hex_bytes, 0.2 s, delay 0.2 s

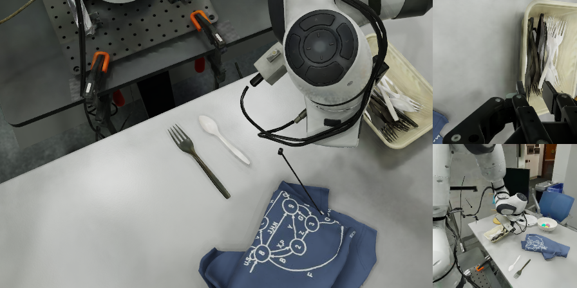R 226 671 321, 37 89 27, 73 -45 51, 27. Camera 808, 0 94 34, 100 0 0

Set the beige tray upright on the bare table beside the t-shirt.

8018047FA800800800AEA
